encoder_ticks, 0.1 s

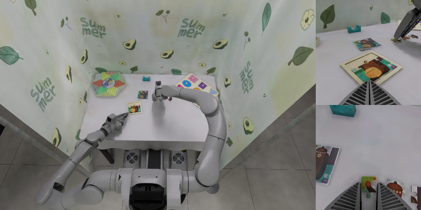R joints 29 -20 -126 -87 157 -19 -45, 665 -21 28, 50 7 -86, 14 -99 0, 27. L joints 123 61 -21 -133 -59 25 -2, 518 203 19, 78 -46 -42, -51 -86 0, 0. Camera -153 -44 1177, 55 2 -84, 2 -100 -1
2372,1822,615,1055,3830,1829,1539,27,3451,2746,1810,532,1380,2332,2025,0

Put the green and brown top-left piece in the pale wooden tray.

2364,1831,614,1073,3827,1824,1544,29,3451,2746,1810,532,1380,2332,2025,0
